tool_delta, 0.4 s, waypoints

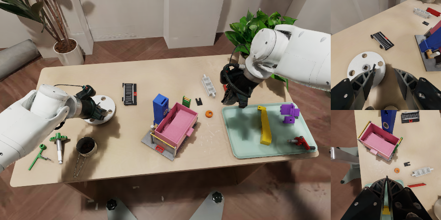R 213 610 420, -27 96 1, 4 1 100, 0. L -250 714 450, 34 83 45, 83 -3 -56, 44. Camera 816, 0 85 53, 100 0 0

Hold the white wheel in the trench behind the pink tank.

R499499500500500500500 L486434504517493475501
